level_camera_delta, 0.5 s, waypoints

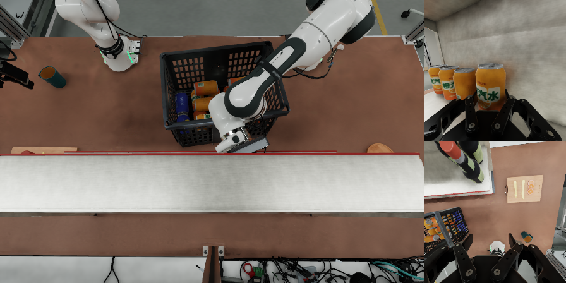R -554 509 343, 4 99 12, -100 3 7, 89. L 154 670 50, 41 11 -91, -91 0 -41, 66. Camera 1019, -1 95 32, 100 1 0

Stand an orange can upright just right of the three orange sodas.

L509523499499501498460
